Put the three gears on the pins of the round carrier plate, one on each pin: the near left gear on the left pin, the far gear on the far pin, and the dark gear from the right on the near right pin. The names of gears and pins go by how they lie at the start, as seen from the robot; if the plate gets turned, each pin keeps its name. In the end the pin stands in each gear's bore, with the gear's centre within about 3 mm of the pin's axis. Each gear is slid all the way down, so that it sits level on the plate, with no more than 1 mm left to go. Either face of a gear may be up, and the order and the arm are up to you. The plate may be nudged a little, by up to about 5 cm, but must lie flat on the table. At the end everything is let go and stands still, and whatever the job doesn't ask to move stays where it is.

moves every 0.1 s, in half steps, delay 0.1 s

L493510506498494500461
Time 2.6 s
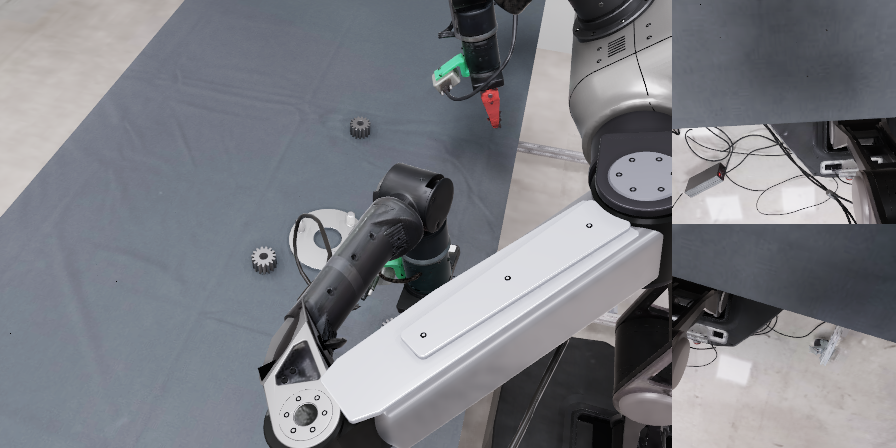C551 R569686469529595487504513599098 L532686363520598499539493592098

L487518514498490500461
L475536523498484500475
L469548531496478501494
L462560537494472501500
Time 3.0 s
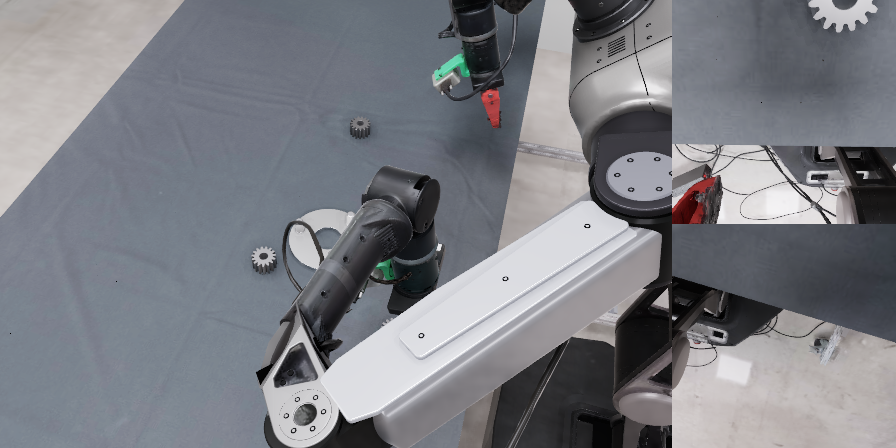C551 R569686469529595487504513599098 L527690366519598500530494595059

L461566541492470502500
L470560537494474500500
L479550532496482499500
L489532521498490499500
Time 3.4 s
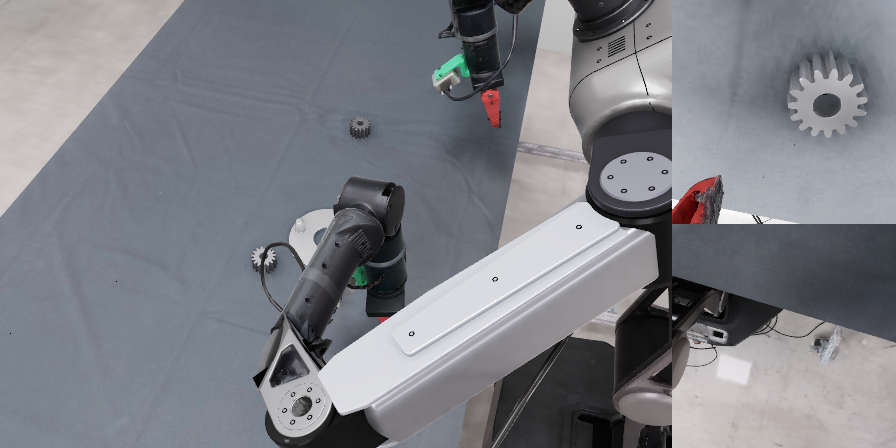C551 R569686469529595487504513599098 L518700373517599499509499600059

L498520515500494498500
L502510508
L503506503
L503504503
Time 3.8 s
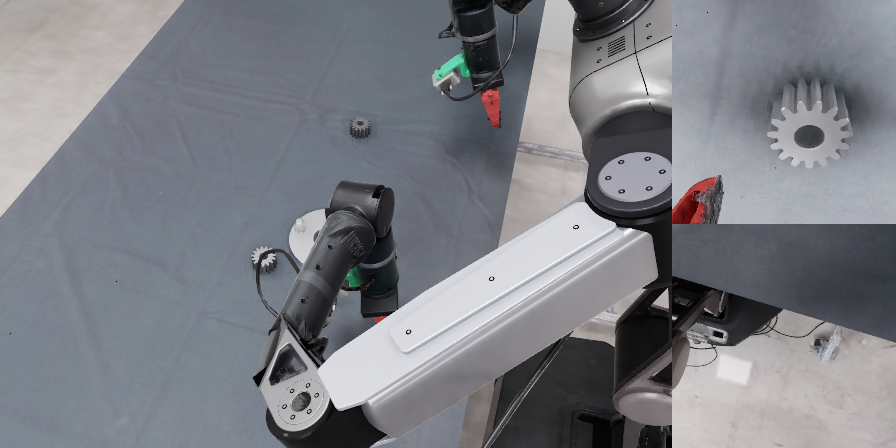C551 R569686469529595487504513599098 L517703375518598499504500600059

L503504503
L503504503
L503504503
hold
hold
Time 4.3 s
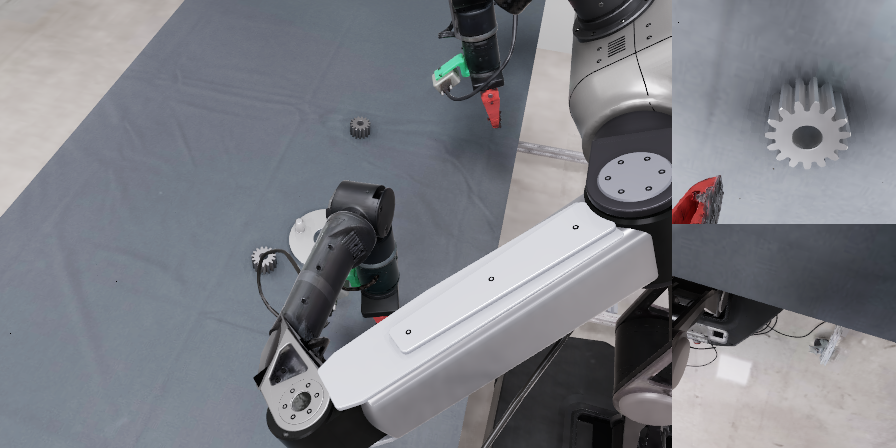C551 R569686469529595487504513599098 L517704375518598499505500600059

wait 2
L502510500
L504520499500502500500
L507534496498504500500
L511544495498504500500
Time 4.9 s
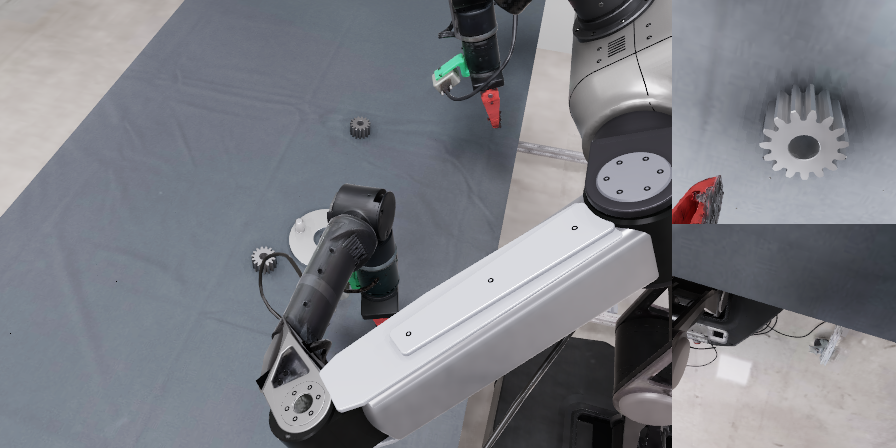C551 R569686469529595487504513599098 L517707375517599500506499600059

L515550494498504499500
L519554493
L517548494
L515540496
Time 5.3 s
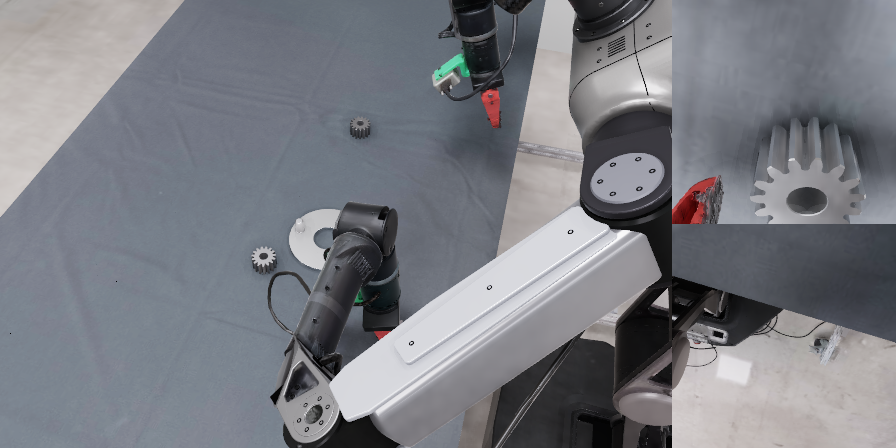C551 R569686469529595487504513599098 L518715375516599499508500600059

L512526497
L508516498
L506508499
L502504500
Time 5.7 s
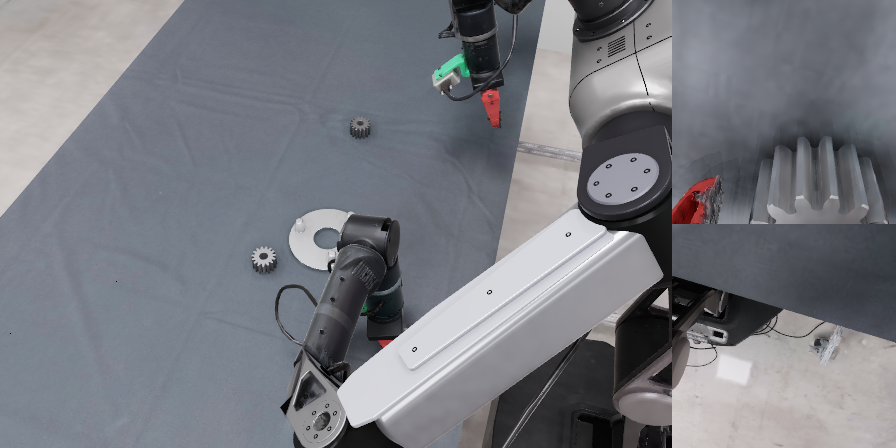C551 R569686469529595487504513599098 L520720374517599498508501600059

hold
hold
hold
R487504505500502500462 L500500502502502500460
R472508511502506501462 L500500500502502500460
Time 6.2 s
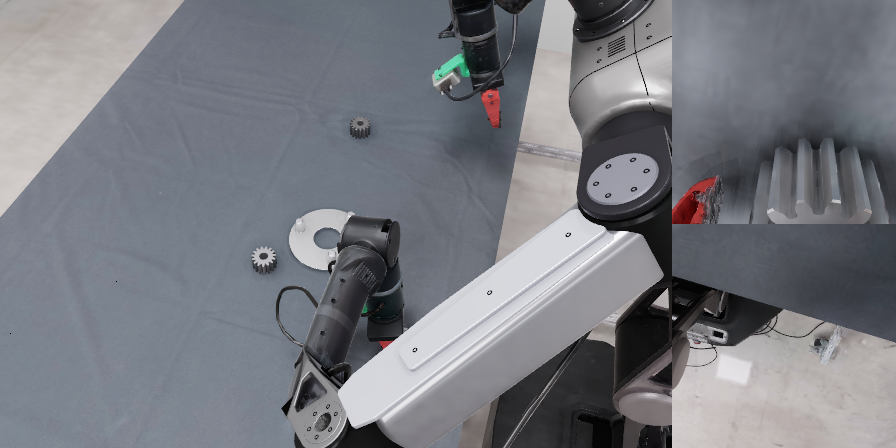C551 R569686470529595487504513599092 L520720375517598498508500600052

R448516522505510503475 L500500500500500500460
R433520528505512503493 L500500500500500500460
R407528538505518505500 L500500498500500500460
R392532544508520506500 L500500498500500500460
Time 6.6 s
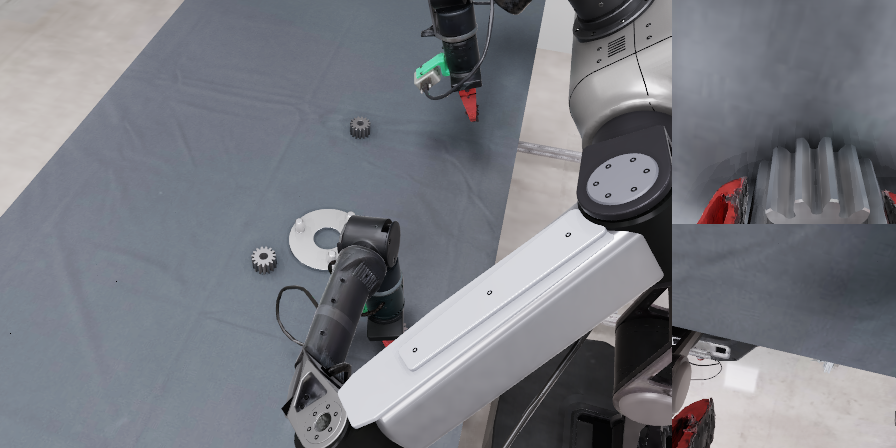C551 R559689474527595487511510599061 L520720375517598499508500600042

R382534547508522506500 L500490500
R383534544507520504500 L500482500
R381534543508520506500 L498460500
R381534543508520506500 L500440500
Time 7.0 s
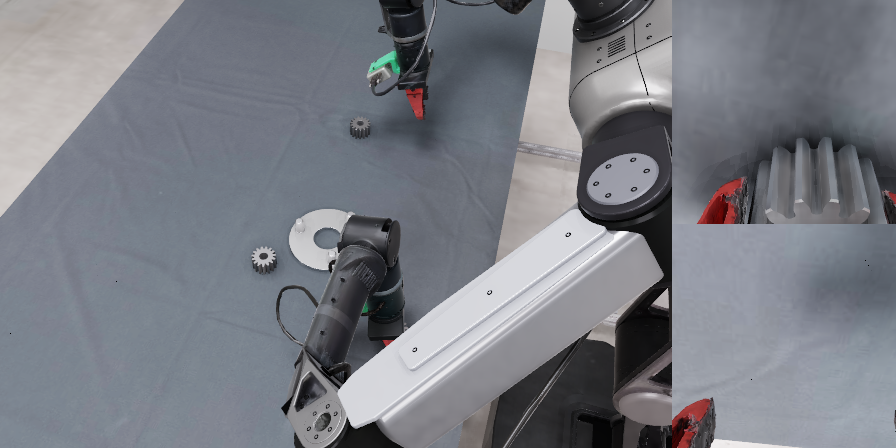C551 R537696484522597489525505597061 L521719375518598499508500600042

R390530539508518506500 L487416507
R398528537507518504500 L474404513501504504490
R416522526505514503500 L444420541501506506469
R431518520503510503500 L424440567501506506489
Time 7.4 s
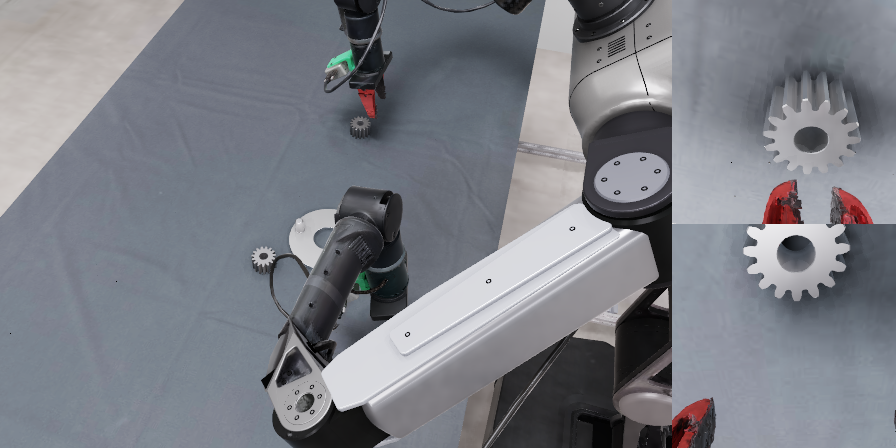C551 R518703492518598492537501593061 L520705376520598498508500600005

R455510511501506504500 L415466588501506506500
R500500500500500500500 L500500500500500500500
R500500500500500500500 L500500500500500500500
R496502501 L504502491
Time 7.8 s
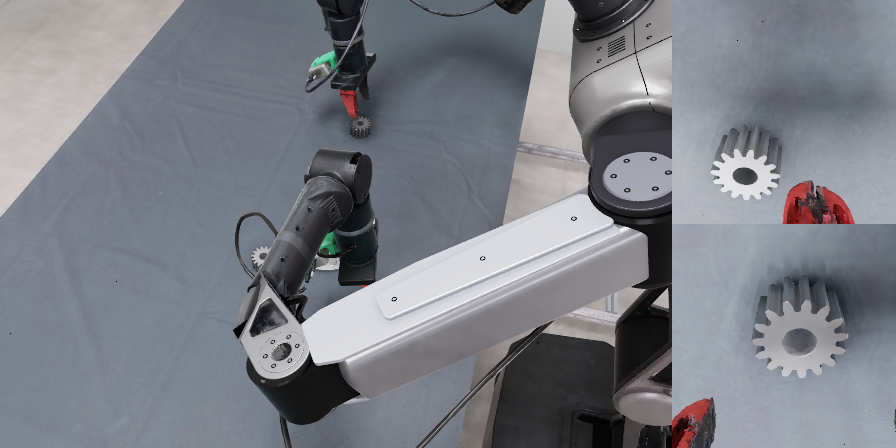C551 R511705494517598492540501592061 L512701384518598498510500599000

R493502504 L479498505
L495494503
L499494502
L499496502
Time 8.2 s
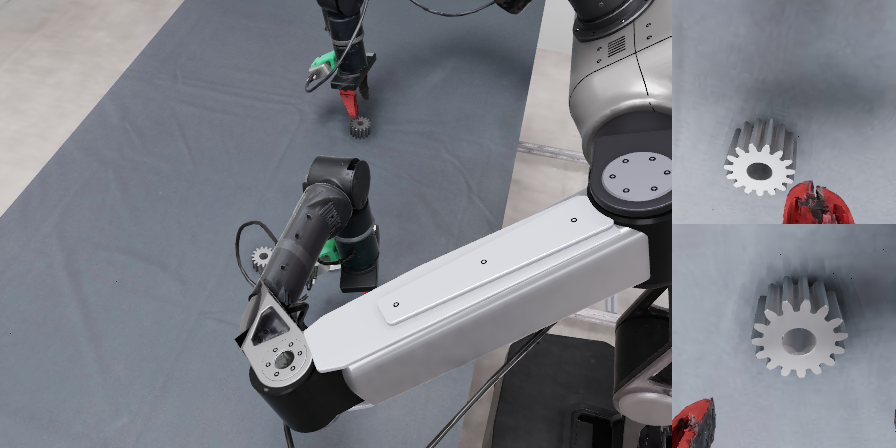C551 R511705494517598492541501591061 L511701383519598498509501600000

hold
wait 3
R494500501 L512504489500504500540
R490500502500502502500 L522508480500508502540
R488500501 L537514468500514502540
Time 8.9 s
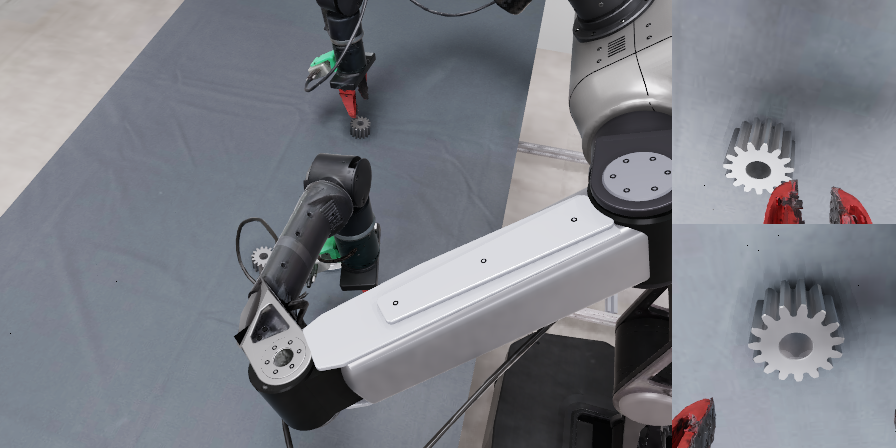C551 R511705495517598492541501591061 L512701383518598498512500599020

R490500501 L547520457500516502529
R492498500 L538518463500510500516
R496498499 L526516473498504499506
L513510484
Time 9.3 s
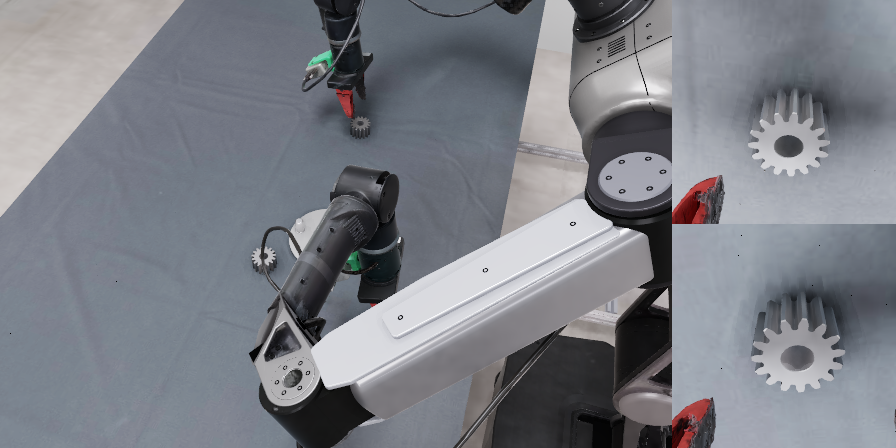C551 R510705495516598492542501591061 L518703378516599497521500598059

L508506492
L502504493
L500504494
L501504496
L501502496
